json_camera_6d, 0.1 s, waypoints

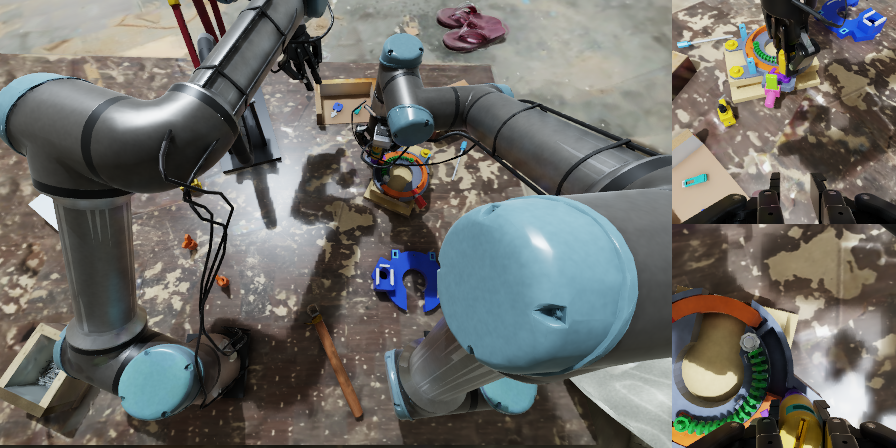R 115 -204 791, -2 35 94, -98 -20 5, 31. L -61 -379 744, 36 61 71, -65 71 -28, 28. Camera 780, 2 -36 -93
{"right": {"position": [0.115, -0.204, 0.791], "rotation": [-0.205, 0.915, -0.349, -0.979, -0.199, 0.052], "gripper": 0.031}, "left": {"position": [-0.061, -0.379, 0.744], "rotation": [0.673, 0.354, -0.649, -0.647, 0.708, -0.284], "gripper": 0.028}}

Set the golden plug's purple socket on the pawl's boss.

{"right": {"position": [0.115, -0.203, 0.794], "rotation": [-0.212, 0.912, -0.350, -0.977, -0.206, 0.055], "gripper": 0.000}, "left": {"position": [-0.062, -0.380, 0.743], "rotation": [0.666, 0.365, -0.651, -0.656, 0.702, -0.277], "gripper": 0.029}}
